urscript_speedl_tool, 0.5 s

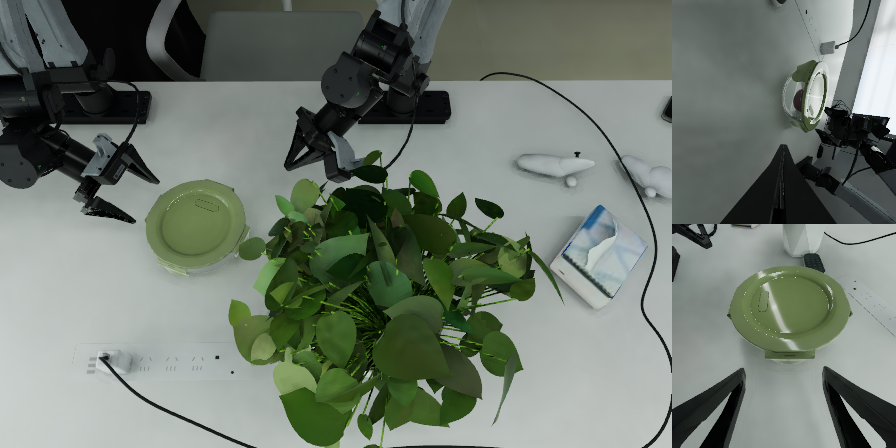R -334 755 438, 76 60 -26, -34 2 -94, 80. L -71 726 490, -69 60 -41, -54 -80 -27, 0. Camera 834, 1 89 46, 100 -1 0

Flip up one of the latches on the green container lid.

speedl(in_tool([0.007, -0.010, 0.053, 0.03, -0.01, 0.00]), a=5) # right
rq_move(63) # right
speedl(in_tool([0.001, 0.000, -0.002, 0.00, -0.01, 0.00]), a=5) # left
rq_move(255) # left
